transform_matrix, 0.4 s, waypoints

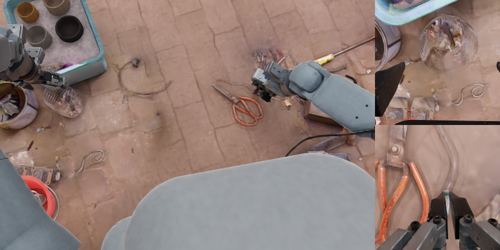R 425 -270 18, 22 26 -94, 78 -63 1, 6. L 495 394 195, 0 0 -100, -17 -99 0, 100. Camera 98 35 1189, 21 -4 -98, -17 -98 0
right matrix: 0.584 0.780 0.223 0.425 0.735 -0.625 0.262 -0.270 0.344 0.011 -0.939 0.018; gripper: 0.006
left matrix: 0.986 -0.168 0.000 0.495 -0.168 -0.986 0.001 0.394 0.000 -0.001 -1.000 0.195; gripper: 0.100

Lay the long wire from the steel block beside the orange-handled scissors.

right matrix: 0.582 0.782 0.223 0.427 0.737 -0.623 0.261 -0.271 0.343 0.012 -0.939 0.014; gripper: 0.020
left matrix: 0.986 -0.167 0.001 0.495 -0.167 -0.986 -0.001 0.394 0.001 0.001 -1.000 0.195; gripper: 0.101
